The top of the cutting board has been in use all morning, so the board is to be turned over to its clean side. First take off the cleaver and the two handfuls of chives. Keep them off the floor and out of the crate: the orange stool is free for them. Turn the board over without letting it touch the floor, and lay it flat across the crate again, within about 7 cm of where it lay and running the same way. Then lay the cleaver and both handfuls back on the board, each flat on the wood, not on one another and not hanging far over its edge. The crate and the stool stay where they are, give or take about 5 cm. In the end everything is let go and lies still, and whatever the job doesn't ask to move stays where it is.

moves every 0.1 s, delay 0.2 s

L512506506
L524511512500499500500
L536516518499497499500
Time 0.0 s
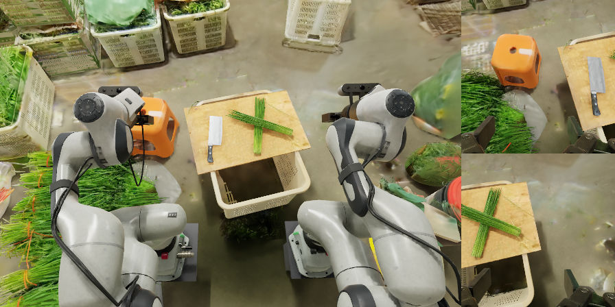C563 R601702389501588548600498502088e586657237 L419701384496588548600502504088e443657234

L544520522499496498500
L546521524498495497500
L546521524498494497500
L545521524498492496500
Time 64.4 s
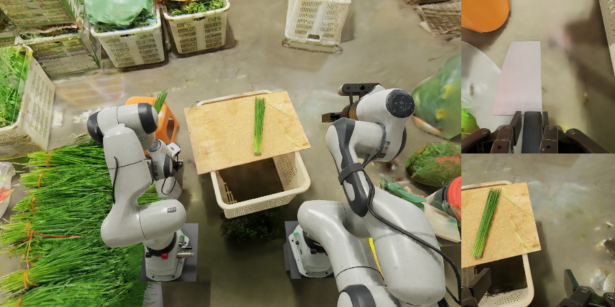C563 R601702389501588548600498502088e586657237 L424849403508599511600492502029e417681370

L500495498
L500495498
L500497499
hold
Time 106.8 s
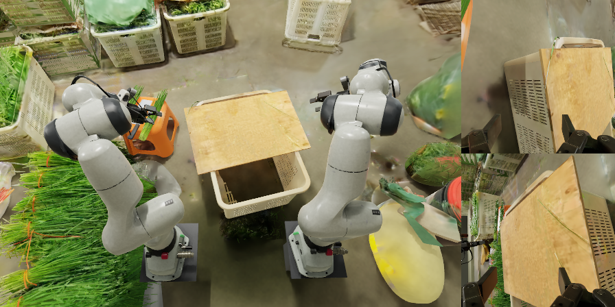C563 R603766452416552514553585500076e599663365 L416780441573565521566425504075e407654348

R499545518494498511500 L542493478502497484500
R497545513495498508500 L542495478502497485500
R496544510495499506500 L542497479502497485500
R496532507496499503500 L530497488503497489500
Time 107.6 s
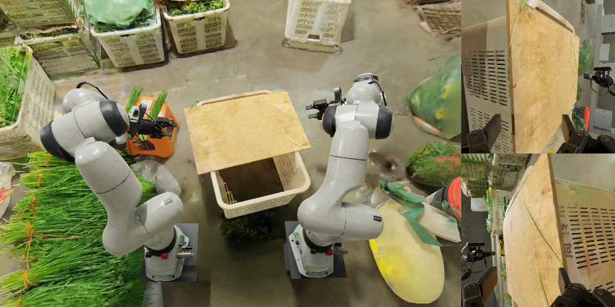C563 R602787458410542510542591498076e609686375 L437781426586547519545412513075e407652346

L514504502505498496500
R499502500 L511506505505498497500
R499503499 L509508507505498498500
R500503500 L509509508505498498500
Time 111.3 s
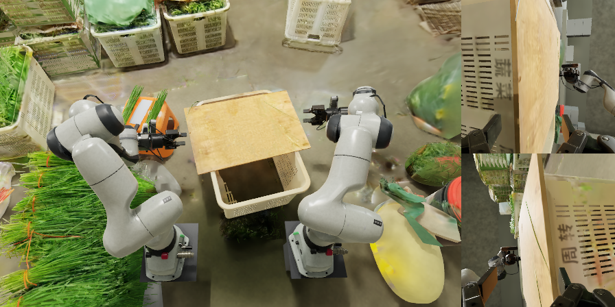C563 R598798458402516512515599496076e619707375 L449799423596518523517402506075e395675356

R469511506503497511500 L528505518505499488500
R472505506501497505500 L523498517504499493500
R482503505501498501460 L513495513503499497460
R490502503500498499460 L507495508502499499460
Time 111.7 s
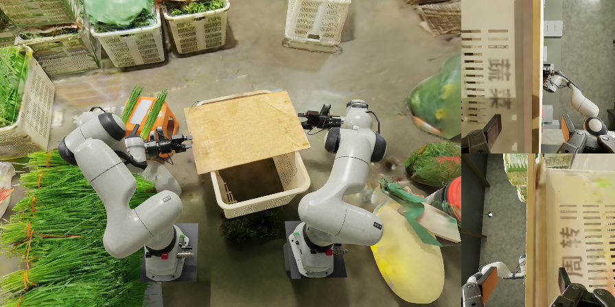C563 R590803459401499512499600500076e622723373 L458804426597501524500400502075e390691360

R495503502499499498460 L502496504502499500460
R496505500499499498460 L502497502501499500460
R496505499499499498460 L502498502501499500460
R496506499499499498464 L502498502501499500468
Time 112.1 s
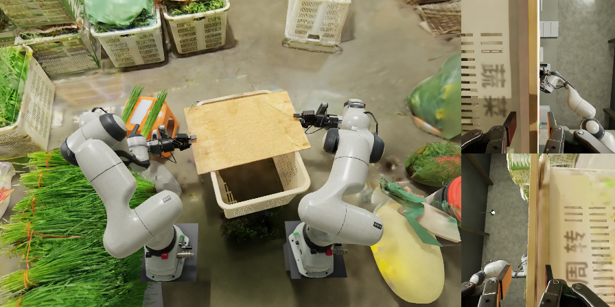C563 R588802460401498511499600501036e621724373 L459803427597500524500400501032e390693361

R496506499499499498476 L502498501501499500484
R496503499499499499490 L502500501500499501490
R496502499499499499490 L502501501500499501490
R496501499500499499490 L502501501500499501490
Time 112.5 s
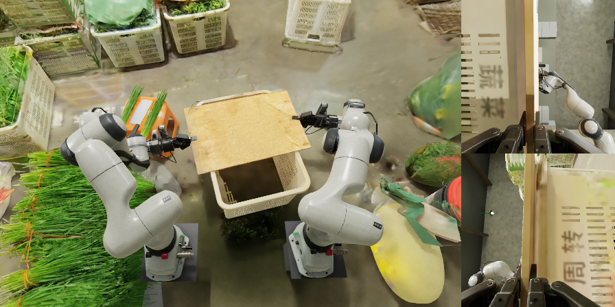C563 R588803460401499511499600500010e621724373 L459802427597499524499400500010e390693361

R496501499 L502501501
R496500499 L502501501
R496500499 L502501501
R496499499 L502501501
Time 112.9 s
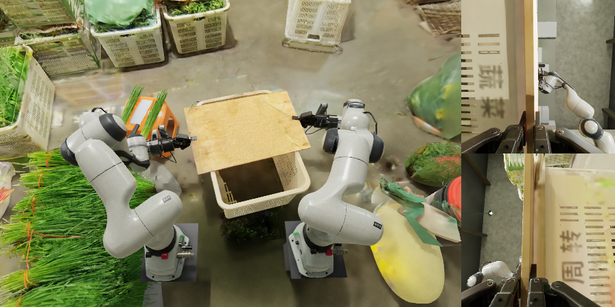C563 R588803460401500511500600500010e621724373 L459802427597499525499400500010e390693361

R496488499499499500490 L502490500
R496478499 L502479500499500501490
R497463497496496499490 L502464498495500500490
R497449494492493499490 L503450496492501499490
R500437490487490499490 L505436492487501496490
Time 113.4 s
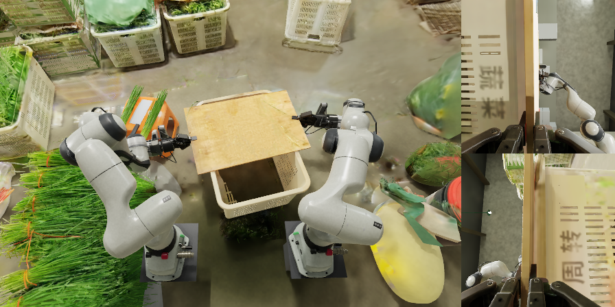C563 R588802461401501510501600499010e620722374 L459802428596500526500400501010e390690360

R502431484483488498490 L507428488483502494490
R504431479479487498490 L509428484479502492490
R504435476476487498490 L509430481476502491490
R504440475475488499490 L509432479475502490490
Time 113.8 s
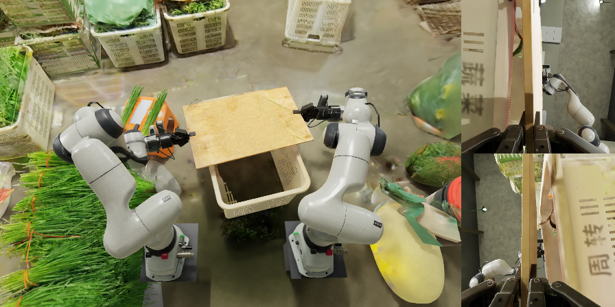C563 R587787461400506500506599485010e619713375 L459789428596502527498401515010e392678357

R504443475474488500490 L509434479475502490490
R504446475473489501490 L508436480475502490490
R504447475473488501490 L508438482475502489490
R505447477473490500490 L509438483474502489490
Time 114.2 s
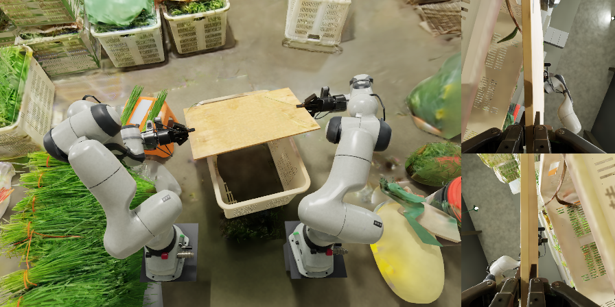C563 R588773457401507488511591460010e618705375 L460775423596503527492408539010e396665351

R506447478473491500490 L510438483474502489490
R507448480473494498490 L512438483473502488490
R508449480473496497490 L512438483473502488490
R508451480473498496490 L512441484472502488490
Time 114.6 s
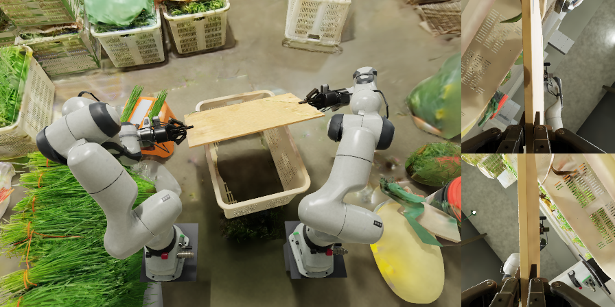C563 R588761453402504479516576438010e619700375 L460764420596504527486422561010e401655345

R507453479473499495490 L511442485472502488490
R506456479473500495490 L509446486472502488490
R504458479472500495490 L507449487472502487490
R503462480472500495490 L506453488472502487490
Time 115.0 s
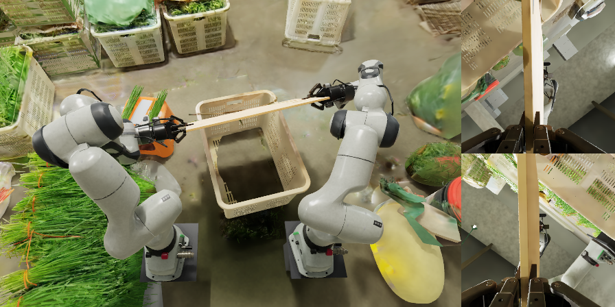C563 R590751450403504477521555419010e618693374 L462754417596504526481443580010e406648339

R502466481472500495490 L505457489472501487490
R502471483472501495490 L505461491473501488490
R502474484472501495490 L505463492473501488490
R501478485472501495490 L505467493473502488490
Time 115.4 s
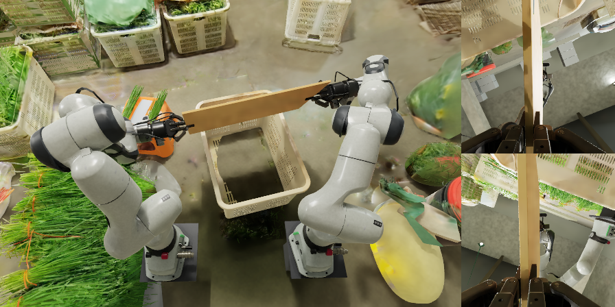C563 R591744448403505476524529407010e617686372 L463748414596504526476470592010e410643335

R501481486472500495490 L504469494472502487490
R501485487472500495490 L504474495472502487490
R500488488472500495490 L504477496472502487490
R500493490472500496490 L503481497473502487490
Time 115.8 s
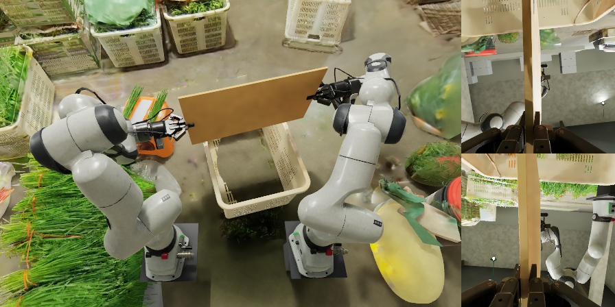C563 R591741447403505476524500403010e617683372 L463745413597505526474498597010e412642333

R500496491472500496490 L503485498473502487490
R499501493472500496490 L503490500472502487490
R500506494472500495490 L503496502472502487490
R500512497472500495490 L503503504472502487490
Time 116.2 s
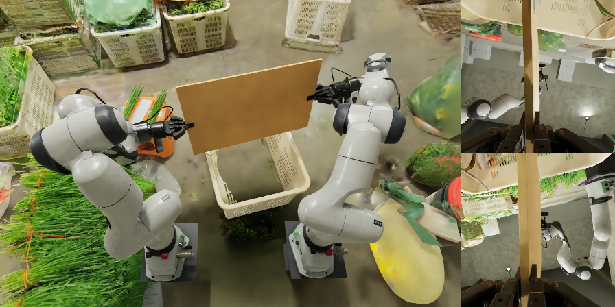C563 R591742446403504476522472407010e616684372 L463746412597505526474526593010e411642333

R500518499473500495490 L503508506472502487490
R500523502473500495490 L503514509472503487490
R500526505473500495490 L503517512472503488490
R500529508473500495490 L503521514472504488490
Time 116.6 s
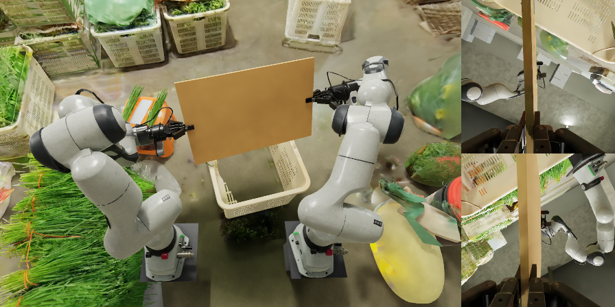C563 R590748446403503476518445419010e616687373 L462750412596504527475553581010e409645336

R499530510473500496490 L503523515472504488490
R499532511473503498490 L502525516473504488490
R499533511473505500490 L503526516474504488490
R499534512473508502490 L503529516474504488490
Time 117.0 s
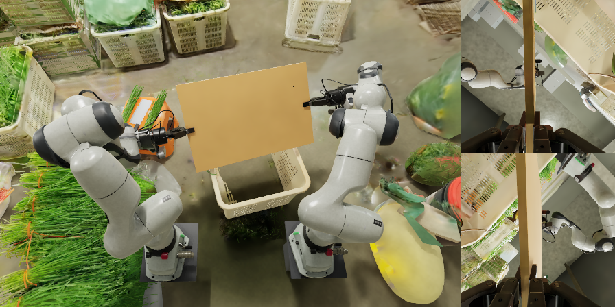C563 R590758447403504476513423437010e617694374 L461760414596504527479575562010e404651342

R500533514473511503490 L504531516475505489490
R500532516473512503490 L504533516475505489490
R499532518474513503490 L504534515476506489490
R499532519474514502490 L505535514476506489490
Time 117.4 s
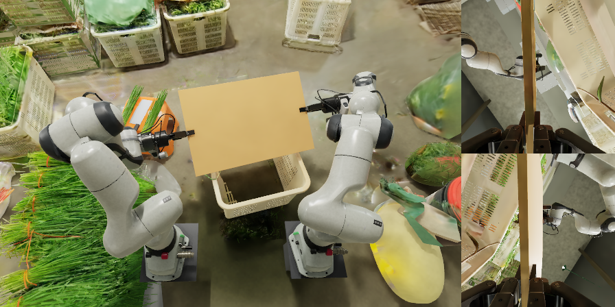C563 R589772449402501483507409459010e618703375 L460771417596503528485591540010e400661350

R499533520474515501490 L505536513476506489490
R499534519477515501490 L505537511478506490490
R499534517481514501490 L505535509481506491490
R500523514487512502490 L506524505487507493490
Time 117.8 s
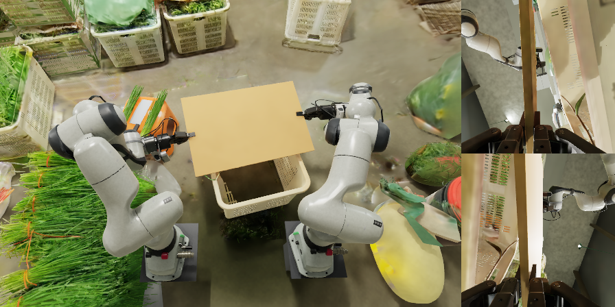C563 R588785452400500494501401483010e618709376 L459784421596503529492598517010e397672356

R500519512490510502490 L507519503490507493490
R501515511493509503490 L507515502492507494490
R501513510494508503490 L507512500493507495490
R501507509496507504490 L508505499495507495490
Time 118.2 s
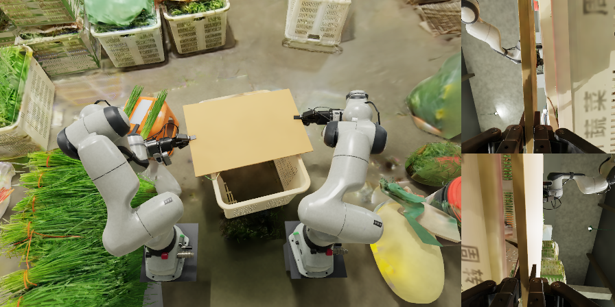C563 R588795454400503501497400495010e618713376 L459795424596503529496600505010e396681361

R501506508497506504490 L508504497496507496490
R501504508498505504490 L508502497497508496490
R501503509498504504490 L509501496498508496490
R501503509499504504490 L509501496498508496490
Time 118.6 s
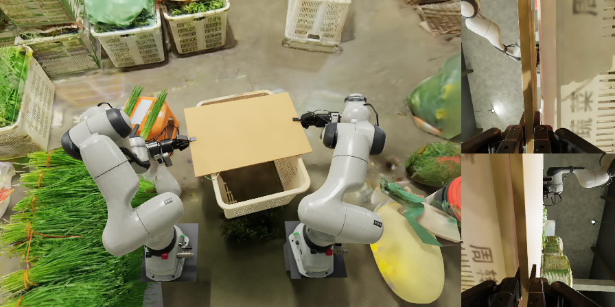C563 R588800454400503504496400499010e618715375 L459800424595503530497600502010e395686362

R502501509499503504490 L509500495498508496490
R502502509500503504490 L510500495499508496490
R502502509500503504490 L510500494499508496490
R502502509500503504490 L510500494499508496490
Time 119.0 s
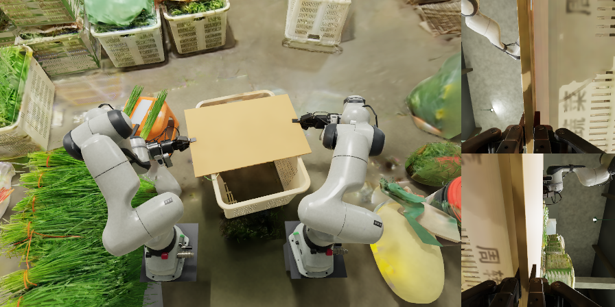C563 R587802454400504504496400500010e618717375 L458802425595503530497600501010e395689363

R502501508500503504490 L510499494499508497490
R502500508500503504490 L509499494499508497490
R502499508500503504490 L509499494499508497490
R502498508500503504490 L509499494499507497490
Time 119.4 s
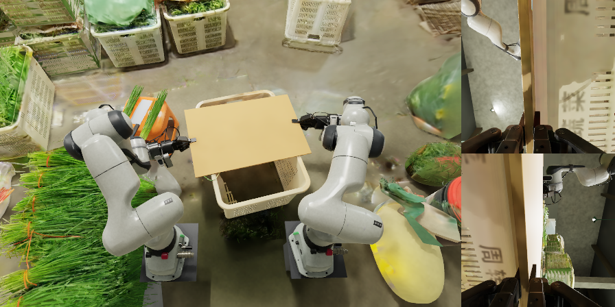C563 R588803454400503505497400500010e619718375 L458802425596502529497600501010e395689363

R502498508500503504490 L509499494499507497490
R502498508500503504490 L509499494499507497490
R502498508500503503490 L509499494499507497490
R502498506500502502490 L509499494498506497490
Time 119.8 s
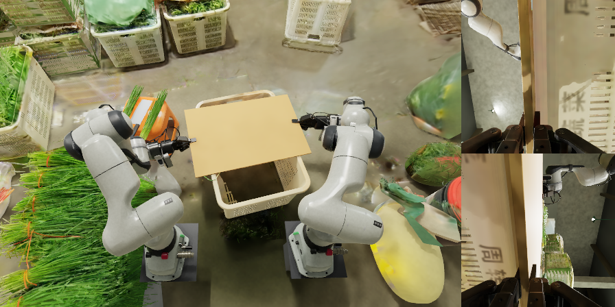C563 R588803455400502505498400500010e619719375 L459802425596502528498600501010e395690363

R501498504 L508499495498505498490
R500499502 L506500495499504499490
L505500495499503499490
R499499498 L504500496
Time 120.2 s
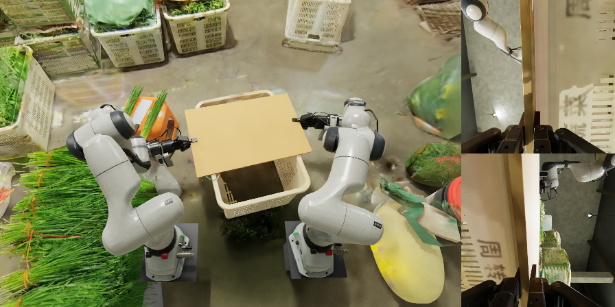C563 R588803457400500508500400500010e620721374 L460802425597500525500600501010e396691364

R499499498 L504500496
R499499498 L504500496
R499499498 L504500496
R499499498 L504500496
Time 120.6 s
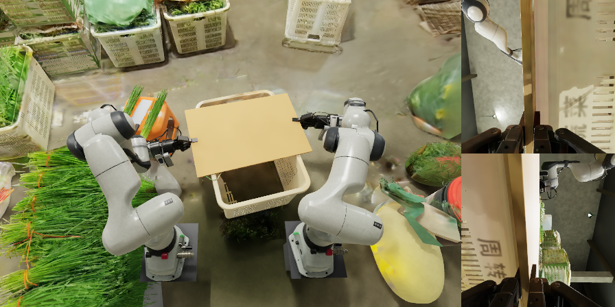C563 R588803457400500508500400500010e620721374 L460802424597500524500600501010e396692364

R499499498 L504500496
R499499498 L504500496
R499499498 L504500496
R499499498 L504500496
R499499498500499500540 L504500496499502500540
R499499498500499500540 L504500496499502500540
R499499498500499500540 L504500496499502500540
R502502499500500499540 L500501497499501500540
R506504500500501498540 L493501498499499500540
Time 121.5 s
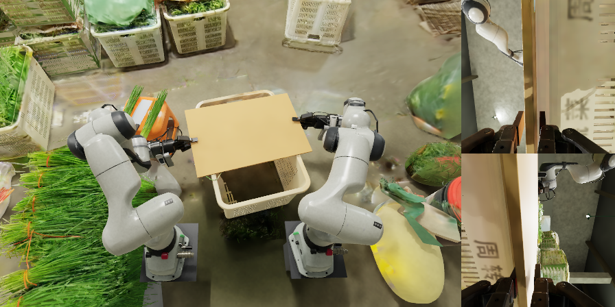C563 R586802457400498506502400500033e620721374 L463802424598499522501600500035e397692365

R509504500500502498530 L488501499499498501529
R510504500500502498517 L488501499500498501516
R508504500500502498505 L490500500
R505503500 L494499500
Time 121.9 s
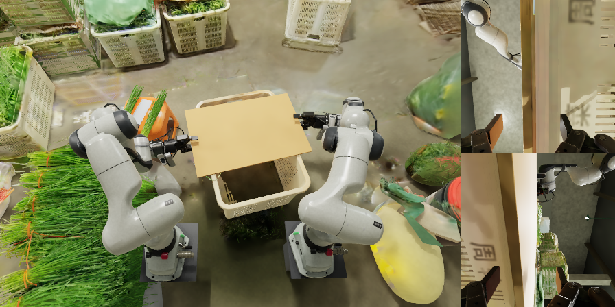C563 R587802456400499506501400500075e620721374 L462803423598500522500600500076e397692365

R501503500 L498498500
R498502499 L502498500
R497501499 L504498500
R497501499 L504498500
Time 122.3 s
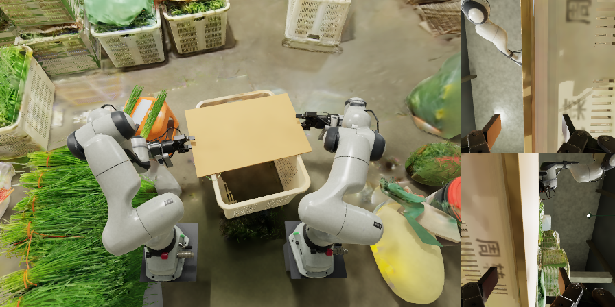C563 R589803457400500507500400500076e621721374 L460803423597500523500600500076e396692364

R497501499 L503498500
R497500499 L502499500
R511500498500500497500 L488499496
R524499498499500495500 L473499492501499503500
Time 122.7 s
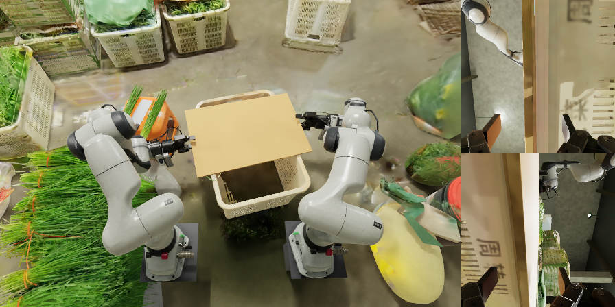C563 R588803457400500507500400500076e621721374 L461802424597500523500600500076e396692364

R536494497499499489500 L462490490503498508500
R543489496499499485500 L454480489506497513500
R535488496499499487500 L464478490506497512500
R528475497499500484500 L477463490507497516500
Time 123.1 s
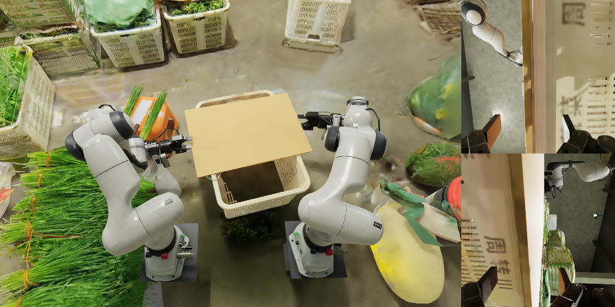C563 R595803457401508507492400500076e621717374 L453802423597504524496600502076e395688362

R521467496498500481500 L489452491509496520500
R515460494498499478500 L494454493513497521500
R510452494498499477500 L495458496516498520500
R504460493498499482500 L497470499514498515500
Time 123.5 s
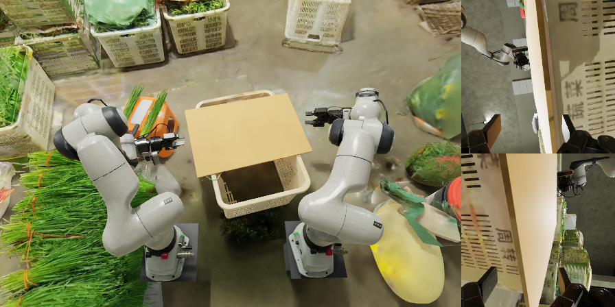C563 R605795457404525508475403501076e620703374 L446792421595517526480597511076e397674357

R503461493498500482500 L495481503515498513500
R505464492497500481500 L493489506517498512500
R506474493497501485500 L493495507515498509500
R507469495497501487500 L490495509517499510500
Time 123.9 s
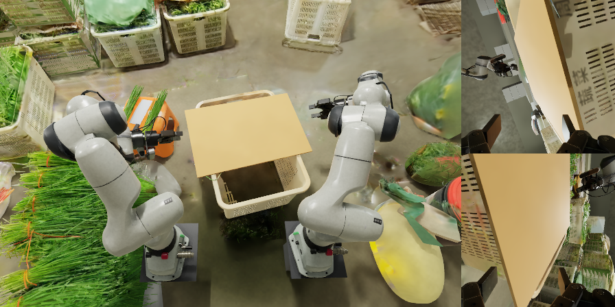C563 R606782456410544507456410501076e612683373 L444783421592526528466590526076e402660351

R508465497497501488500 L486493511519500512500
R508474498497501491500 L482492513522500514500
R506483500497501494500 L479490514523501515500
R504494501497501497500 L478490514523501515500
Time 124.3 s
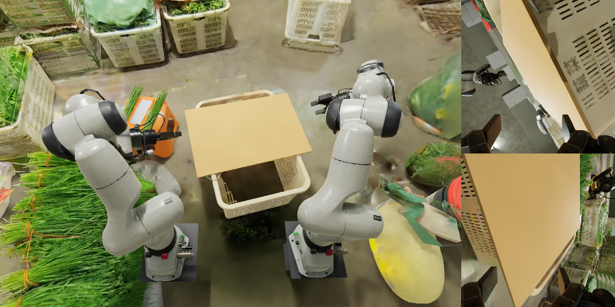C563 R608772455416554506446416501076e607671369 L441783422590531529459580543076e403657349

R504502501497501498500 L477491513523502515500
R505505502497501498500 L477493512523502516500
R505504504497501498500 L476495512523503516500
R504502505 L476496512522503516472
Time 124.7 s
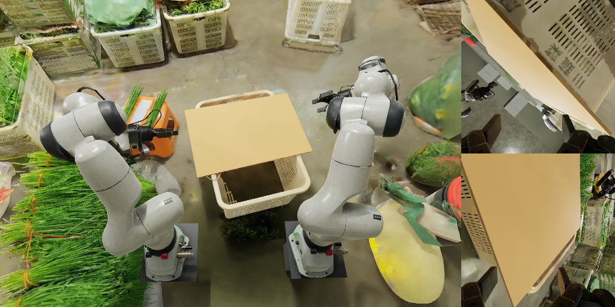C563 R608770454417555506445417502076e605668368 L436781426587537533451561562076e404655347

R503501505 L476496511522504516472
R502501505 L476496512522504516474
R502501505 L476497512522505516490
R502502504 L475497513522505516500
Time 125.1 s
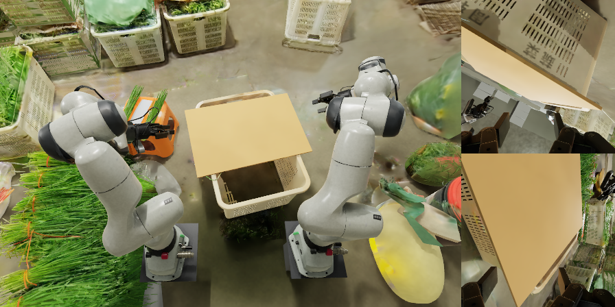C563 R608770454418556506444417505076e605668368 L430781428583543536447538576048e405652345

R502503502 L475497513522505516500
R501504501 L474497514522506517500
R500503500 L474498515522506517500
L474498516521506517500
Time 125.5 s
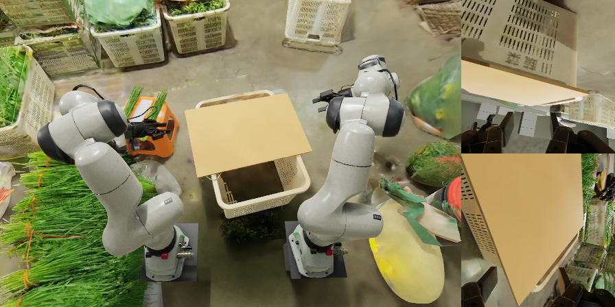C563 R609771455418557506443418505076e605668368 L424781430578549539450512586048e406651344

L474498516521506517500
R499497499 L474497516521507517500
R499496499 L473497516521507517500
R499497499 L473497517520507517500
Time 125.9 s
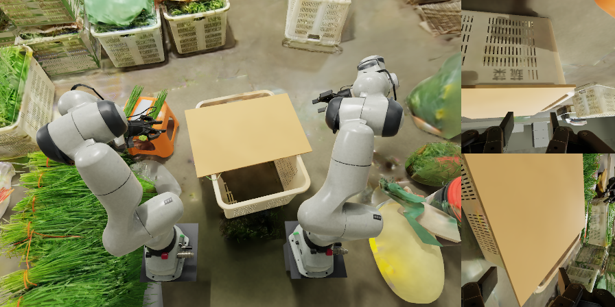C563 R609772455418557506443418505076e605669368 L419782433573554542459486590048e407650343

R499497499 L473497517520507517500
R499497499 L473497517520507517500
R499498499 L474497517520508517500
R500498499 L474497517520508517500
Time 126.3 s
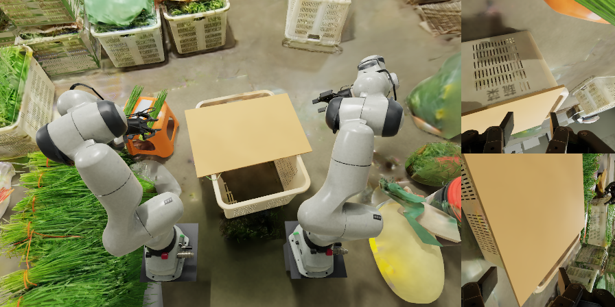C563 R609771455418557505443418505076e605669368 L412782436568558545473462589048e407650342

L474497517520508518500
L473497517519508518500
L474497517519508518500
L474497517518508518500
